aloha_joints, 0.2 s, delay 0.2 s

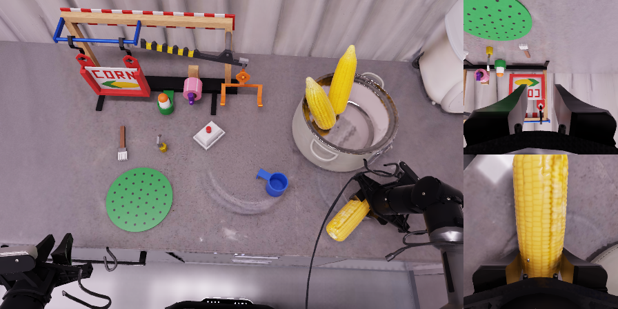R joints -15 96 -68 16 61 24, 335 -336 49, 18 18 -97, 70 67 25, 44. L joints 6 34 -36 -1 43 2, 207 323 174, 82 9 -57, -10 100 1, 28. Camera 139 0 772, 40 -1 -91, 3 -100 2
[0.111, 0.585, -0.637, -0.014, 0.759, 0.030, 0.33, -0.255, 1.673, -1.188, 0.276, 1.057, 0.418, 0.51]

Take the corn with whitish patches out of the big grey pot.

[0.111, 0.585, -0.637, -0.014, 0.759, 0.030, 0.34, -0.254, 1.685, -1.138, 0.290, 0.986, 0.404, 0.00]
